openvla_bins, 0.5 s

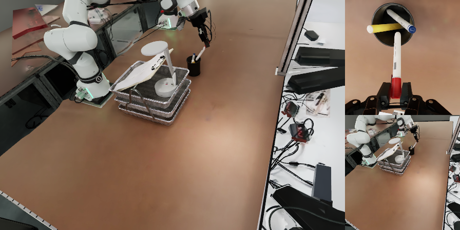R 199 -412 1078, 47 63 62, 13 -74 66, 15. Camera 739, -12 -67 -74

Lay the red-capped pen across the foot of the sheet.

124 102 98 128 128 128 1
